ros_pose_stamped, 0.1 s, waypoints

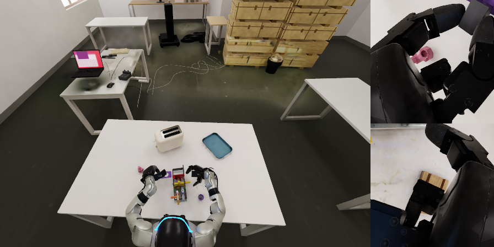R 336 -69 81, -45 59 -67, 87 47 -17, 89, tips -3 30 132, -4 135 128, -40 44 61. L 357 149 71, 12 -46 -88, -95 -31 3, 17, tips -2 -74 129, -2 -96 131, -41 -42 56. Camera -64 -54 1088, 67 3 -74, 4 -100 0
right_pose: {position: {x: 0.3360, y: -0.0691, z: 0.0809}, orientation: {x: -0.495, y: -0.767, z: -0.138, w: 0.383}}
right_gripper: {position: 0.0886}
right_thumb: {thumb_x: -0.0025, thumb_y: 0.0305, thumb_z: 0.1316}
right_index: {index_x: -0.0045, index_y: 0.1346, index_z: 0.1276}
right_middle: {middle_x: -0.0401, middle_y: 0.0445, middle_z: 0.0609}
left_pose: {position: {x: 0.3565, y: 0.1488, z: 0.0711}, orientation: {x: 0.788, y: -0.565, z: 0.188, w: 0.156}}
left_gripper: {position: 0.0169}
left_thumb: {thumb_x: -0.0017, thumb_y: -0.0743, thumb_z: 0.1295}
left_index: {index_x: -0.0015, index_y: -0.0959, index_z: 0.1314}
left_middle: {middle_x: -0.0408, middle_y: -0.0419, middle_z: 0.0558}

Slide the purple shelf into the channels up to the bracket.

right_pose: {position: {x: 0.3363, y: -0.0694, z: 0.0810}, orientation: {x: -0.496, y: -0.767, z: -0.139, w: 0.383}}
right_gripper: {position: 0.0939}
right_thumb: {thumb_x: -0.0023, thumb_y: 0.0315, thumb_z: 0.1318}
right_index: {index_x: -0.0041, index_y: 0.1331, index_z: 0.1279}
left_pose: {position: {x: 0.3599, y: 0.1482, z: 0.0773}, orientation: {x: 0.785, y: -0.568, z: 0.198, w: 0.149}}
left_gripper: {position: 0.0000}
left_index: {index_x: -0.0016, index_y: -0.0960, index_z: 0.1314}
